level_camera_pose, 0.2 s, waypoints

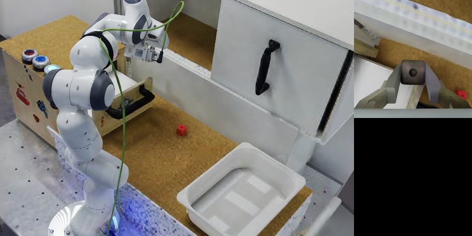R -69 996 1589, 16 92 37, 93 -2 -36, 36. Camera 1279, 3 65 76, 100 -5 0
R483749647516592537593498464036

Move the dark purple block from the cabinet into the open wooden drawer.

R473750643511591539596500472000
